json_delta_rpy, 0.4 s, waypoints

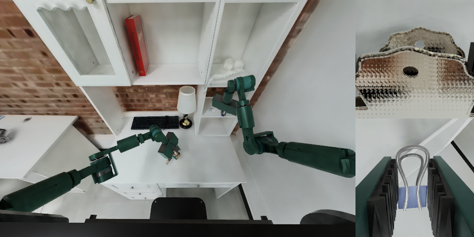R 606 -304 309, 36 -26 -90, -59 -81 0, 18. L 433 13 70, -3 -41 -91, -91 38 -14, 66. Base. Camera 59 0 837, 68 1 -73, 1 -100 0

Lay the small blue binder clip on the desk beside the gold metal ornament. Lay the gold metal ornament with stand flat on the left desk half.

{"right": {"position": {"x": 0.8, "y": -18.8, "z": 0.0}, "rotation": {"roll": 0.1, "pitch": 0.1, "yaw": -0.1}, "grip": 0.00}, "left": {"position": {"x": -0.8, "y": 0.3, "z": -0.8}, "rotation": {"roll": -0.1, "pitch": -0.2, "yaw": 0.0}, "grip": 0.31}, "base": {"forward": 0.1, "left": 20.3, "turn_left": -0.1}}
